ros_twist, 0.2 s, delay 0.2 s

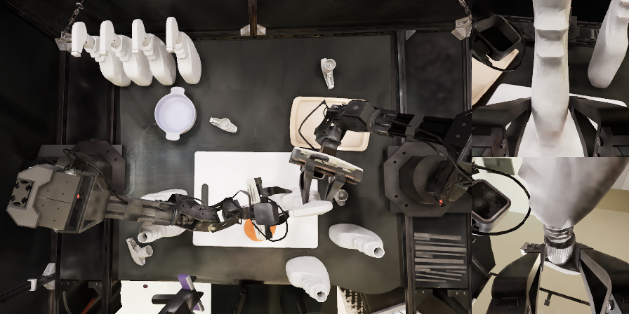R -56 -136 252, -91 31 28, -32 -95 1, 29. L -61 -105 91, 17 -89 -42, -98 -19 1, 38. Camera 2 -16 856, 7 7 -100, 1 -100 -7

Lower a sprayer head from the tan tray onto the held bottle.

right_twist: {linear: {x: -0.001, y: 0.003, z: -0.025}, angular: {x: 0.00, y: 0.00, z: 0.00}}
right_gripper: {position: 0.000}
left_twist: {linear: {x: 0.000, y: 0.000, z: 0.000}, angular: {x: 0.00, y: 0.00, z: 0.00}}
left_gripper: {position: 0.000}
